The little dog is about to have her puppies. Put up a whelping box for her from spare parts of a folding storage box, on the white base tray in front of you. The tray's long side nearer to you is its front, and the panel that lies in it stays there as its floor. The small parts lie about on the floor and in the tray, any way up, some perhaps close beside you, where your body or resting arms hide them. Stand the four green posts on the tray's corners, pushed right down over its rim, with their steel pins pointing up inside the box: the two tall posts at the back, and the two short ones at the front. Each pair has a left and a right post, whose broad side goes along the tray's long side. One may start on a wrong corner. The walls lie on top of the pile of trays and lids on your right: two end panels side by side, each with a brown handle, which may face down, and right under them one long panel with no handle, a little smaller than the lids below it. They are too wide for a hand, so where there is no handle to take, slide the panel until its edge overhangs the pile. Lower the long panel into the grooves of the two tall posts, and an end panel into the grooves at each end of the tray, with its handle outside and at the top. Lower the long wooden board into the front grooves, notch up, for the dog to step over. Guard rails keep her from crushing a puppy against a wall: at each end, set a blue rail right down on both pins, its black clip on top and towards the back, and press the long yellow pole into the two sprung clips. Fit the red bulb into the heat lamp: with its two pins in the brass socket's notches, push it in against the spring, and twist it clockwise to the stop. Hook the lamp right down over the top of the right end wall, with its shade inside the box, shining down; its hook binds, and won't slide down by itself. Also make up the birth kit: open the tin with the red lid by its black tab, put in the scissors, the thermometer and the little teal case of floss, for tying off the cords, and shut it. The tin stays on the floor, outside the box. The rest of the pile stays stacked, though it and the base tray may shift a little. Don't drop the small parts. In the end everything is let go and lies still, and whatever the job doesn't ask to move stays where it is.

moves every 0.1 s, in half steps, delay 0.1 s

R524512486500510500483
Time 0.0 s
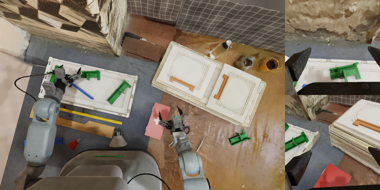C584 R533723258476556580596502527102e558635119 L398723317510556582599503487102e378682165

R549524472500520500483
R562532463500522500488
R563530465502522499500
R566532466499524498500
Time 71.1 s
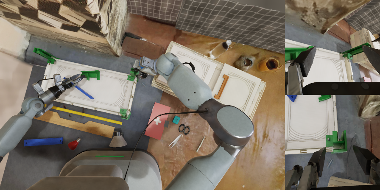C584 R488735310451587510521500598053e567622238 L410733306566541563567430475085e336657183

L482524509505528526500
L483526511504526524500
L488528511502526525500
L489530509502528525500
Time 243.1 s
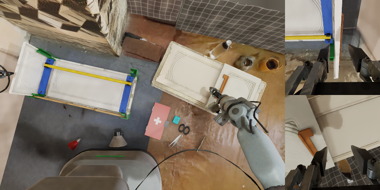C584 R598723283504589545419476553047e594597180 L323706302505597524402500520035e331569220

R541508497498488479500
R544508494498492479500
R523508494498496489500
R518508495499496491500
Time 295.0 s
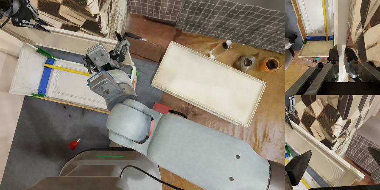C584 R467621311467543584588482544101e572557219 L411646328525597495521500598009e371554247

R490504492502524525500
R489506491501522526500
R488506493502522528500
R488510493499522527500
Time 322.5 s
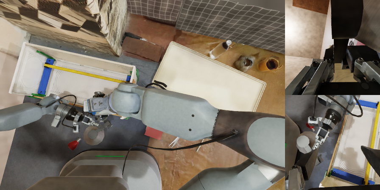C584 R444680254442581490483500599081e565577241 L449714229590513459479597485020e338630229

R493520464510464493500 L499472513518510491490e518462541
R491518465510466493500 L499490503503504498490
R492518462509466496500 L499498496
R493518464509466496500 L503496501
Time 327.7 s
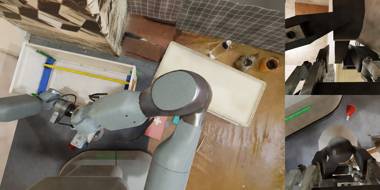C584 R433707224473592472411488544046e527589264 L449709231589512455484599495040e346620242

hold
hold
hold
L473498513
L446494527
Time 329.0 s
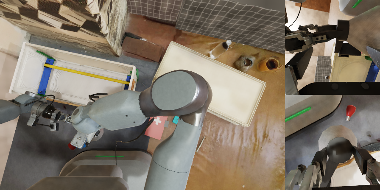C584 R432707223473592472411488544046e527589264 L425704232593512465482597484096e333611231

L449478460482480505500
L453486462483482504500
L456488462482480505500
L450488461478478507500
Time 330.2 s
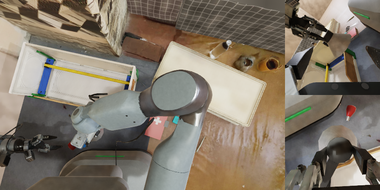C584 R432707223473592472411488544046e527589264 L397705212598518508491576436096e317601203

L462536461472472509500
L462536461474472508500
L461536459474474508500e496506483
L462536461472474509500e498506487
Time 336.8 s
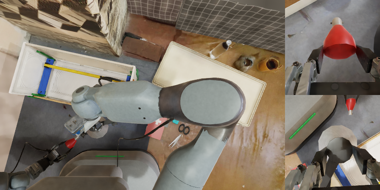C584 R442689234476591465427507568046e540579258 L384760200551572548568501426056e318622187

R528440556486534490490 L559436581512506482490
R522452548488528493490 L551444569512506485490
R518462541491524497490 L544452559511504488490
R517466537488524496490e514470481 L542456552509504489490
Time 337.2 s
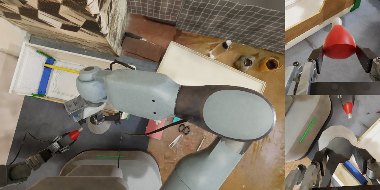C584 R447678243474588461443519580046e547575253 L394748215560562551565500424056e316617187

R516466538488524496490e511468483 L542456552508504487490
R519472540491522497490 L541456554508504487490
R519474535489524498490 L538456554509504489490e498494489
R517474537489524498490 L540456553509504489490e498496489
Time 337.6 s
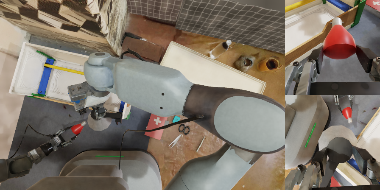C584 R450671248469585458456527586046e550571250 L402740226566554552562500422056e316616188

R516476538487524499490e507476486 L538458549508504490490
R516478538487524499490e503472486 L541456550508506487490
R519482540490522499490 L540456553508504487490
R516482538488524501490 L540458553509504489490
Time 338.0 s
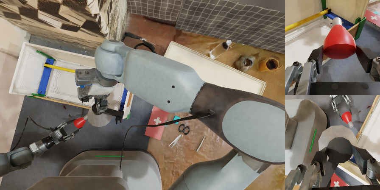C584 R452666255462581456470535589046e552568248 L409732236572545553560499420056e316615187

R517484539488524501490 L542456552509506489490
R515486540488524503490e505486489 L543454553508506487490
R515488540488524503490e501482490 L541454554508504487490
R518492545489524502490 L542454552509504489490e504516502
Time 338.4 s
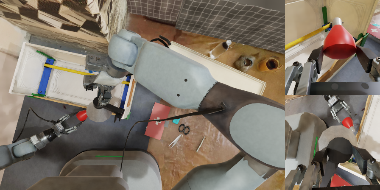C584 R454663261453576455484542589046e555568246 L416724247577537553557500418056e316617189

R516492542489524505490 L541454550509504489490e504518502
R517494544489524505490 L541456550508504487490
R517496544489522505490e502496496 L541458550508506487490
R518498545488522508490e499494498 L538458554509506489490
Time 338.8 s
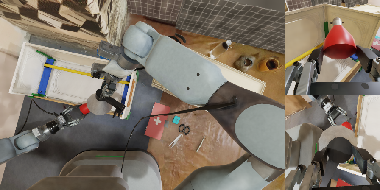C584 R457661270444571458496549587046e557569244 L424715257581527552554500416056e317619191

R521502549490522507490 L536458553511504491490
R521502549490524507490 L537456552509504489490
R521504549489524509490 L537458552509504489490e510528508
R523508549491524511490 L537458552509504489490e512532507
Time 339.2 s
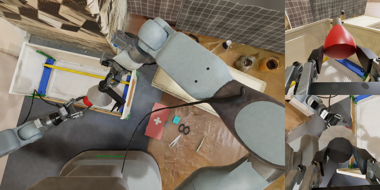C584 R459661278434565462506555583046e558570244 L431707268584518551552501414056e319623196

R523508549492522510490e506512501 L534460552509504489490
R524510551492522510490e501510502 L536460550509504489490
R528512553492522510490 L536458553509504489490
R528514549492520510490 L532460548508504490490
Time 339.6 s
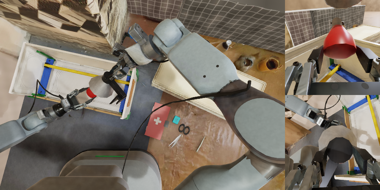C584 R463662288424557470514560579046e560574244 L439698278587508549549502413056e322629199

R521510532494514506490 L519474533506502494490e510526501
R516508528497512507490 L517480525504502495490e510526493
R516506528497512507490 L517482522504502495490
R518506527497510507490 L518480524504502495490
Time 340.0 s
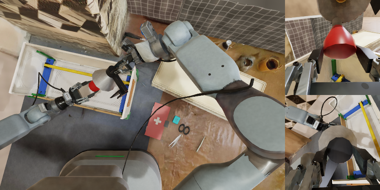C584 R467665295418552476518564575046e562578244 L443693285588502548548503412056e324633201

R513502523497508507490 L515484519504502495490
R511502519498508504490 L513486516
R508500516498508504490 L511488512e508522490
R506500516498506504490 L511488512503502498490e508524487
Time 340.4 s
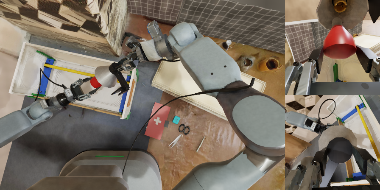C584 R469666298416549479520566573046e562581244 L445690288588499547547504412056e326636203

R507502514499506503490e497502502 L509490511
R507498514501506504490 L508492512502500496490
R509502513 L508492509
R507500510 L508494504
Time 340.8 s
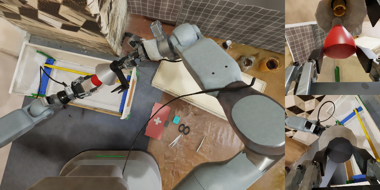C584 R470667300414547482521566572046e562581244 L447689291589497546546505412056e327639202

R503500505 L504496502e504510492
L503496501e503510491
hold
L503500498
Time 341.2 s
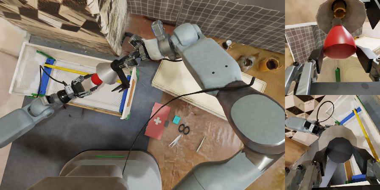C584 R470667301414547482521566572046e562582244 L447688291588497547547505412056e328640201

L505500497
L503498498
hold
hold
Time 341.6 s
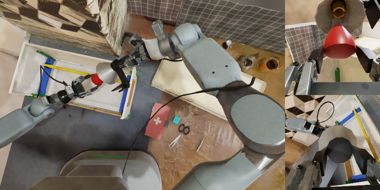C584 R470667301414547482521566572046e562582245 L447688291589497546546505412056e328640201

L510494501501502497490
L517492501
L517492503502500496490
L511494505e511522491
L514490507e509522489
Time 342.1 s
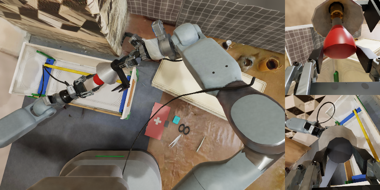C584 R470667301414547482521566572046e562582245 L450686291589494545546505411056e329642202

L514488510
L511488505
L506494501
hold
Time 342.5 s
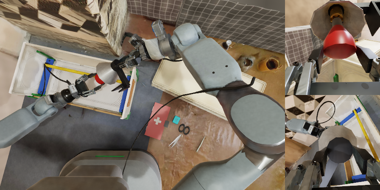C584 R470667301414547482521566572046e562582245 L453685292589494546546504411056e330644200

hold
L504496502502502499490
L508492504
L506492508
L506494508
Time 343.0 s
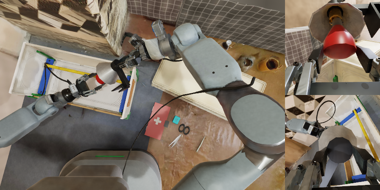C584 R470667301414547482521566572046e562582245 L454684292589493544545505411056e331645201

L510490508e507514493
L514486507e509518492
L509488503
L503494501
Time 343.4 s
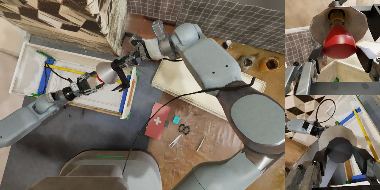C584 R470667301413547482521566572046e562582245 L456682294589493545545505411056e332647200

hold
hold
L507494503
L513488506
L517484508
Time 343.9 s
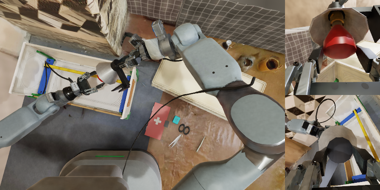C584 R470667301413547482521567572046e562582244 L457682294589494545545505411056e332647200

L517484508
L512488507511490505490
L507490503520482508490e506518477
R499498496 L503492498523480509490e506522469
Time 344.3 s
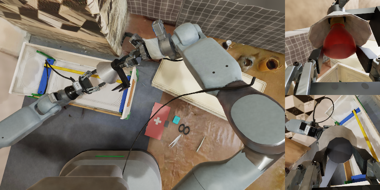C584 R471667302414547483522566572046e562582244 L459680296587494549549511414056e333648200

R499498496 L503494498523480509490
R498500497 L503494498523480509490
R498500497 L503494498523480509490
L503494498523480509490
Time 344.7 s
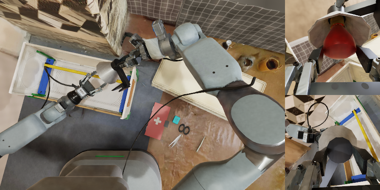C584 R471667302414547483522566572046e562582244 L458680296579491560560531426056e334652195

L504494499523480509490
L503494501523480509490
L503494501523480509490
L503494501524478511490
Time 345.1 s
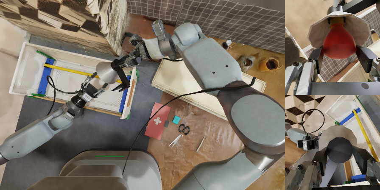C584 R470667302414547483522566572046e562582244 L458680296570486570567548442056e337657192

L503496501524478511490
L503496501523480509490
L503496501523480509490
L503496501524480511490
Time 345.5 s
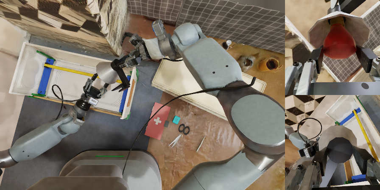C584 R470666302413547483522566572046e562582244 L458679296560479577569562463056e343663189

L503496501524480511490
L499502498509492503490e518516488
L497506495495504496490e497498488
L496504498495504496490
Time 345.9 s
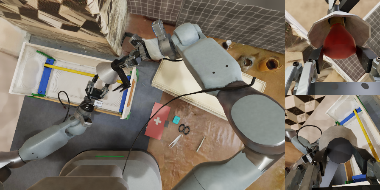C584 R470666301414547482521567572047e562582244 L457679296554473580569568476056e347667188

L499498498
hold
hold
L500498500500500500533
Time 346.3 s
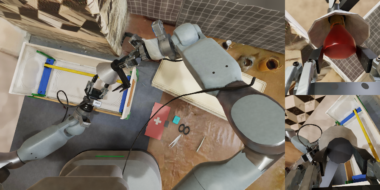C584 R470667301414547482521567572047e562582244 L457680296555474580569567474056e347666187

L500498500500500500533
L500498500500500500528
R502498503 L500504500500500500511
R502498503 L500504500
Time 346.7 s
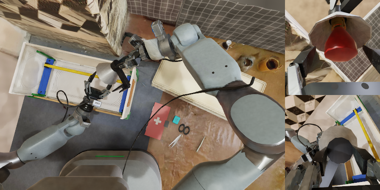C584 R470667301414547482521567571047e562582245 L457679296554473580570567475087e346666187

R502498503
R502498503
hold
L486508478
L473512463
L475518459
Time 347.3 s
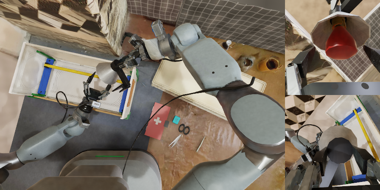C584 R470667301414547482521566572047e562582245 L455680294554473580570567475088e346666186

L489508476
L491504479
L487502477
L487508477
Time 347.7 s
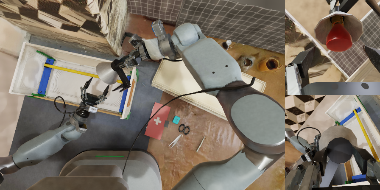C584 R470667301414547482521566572047e562582245 L452682288554473580570567475088e343663183

L491506482
L493504486
L493502486
L493502486
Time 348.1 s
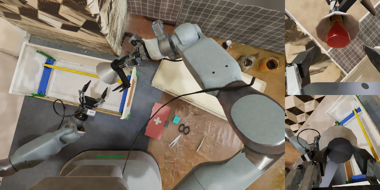C584 R470667301414547482521566572047e562582244 L449683285554473580570567475088e341662181

L493504486
L495502489
L498502494
L499498496
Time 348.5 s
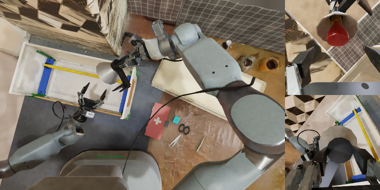C584 R470667301414547482521566572047e562582244 L448684283554474580570567475088e340661180

hold
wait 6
R496508493506494494490 L496494472
R490516485512486489490 L491488443
R485518481512484489490 L494490437
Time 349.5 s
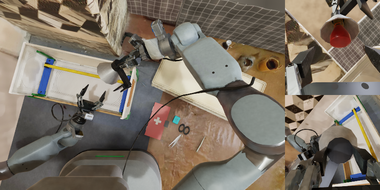C584 R470668301415550481521564574047e562581245 L447683279554473580570567475088e338659178

R484520480514484488490 L494488437
R488522482514484486490 L492486433
R485516481513484487490 L492488438
R484520480517480486490 L497492466
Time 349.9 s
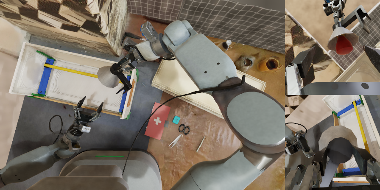C584 R468671298422559478518554582047e559577246 L445680266554473579570567475088e334655173

R482526476519478482490 L499498491
R478528471519476482490
R478526471521476481490
R481528472521476481490
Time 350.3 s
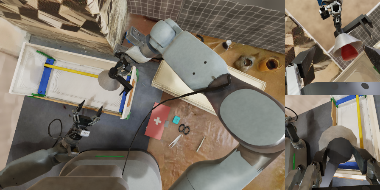C584 R465676294434571476510539591047e554573248 L445679263555473579570567474088e333653171

R481526472521474481490
R481528472521476481490
R479526473521476481490
R481528472521476481490
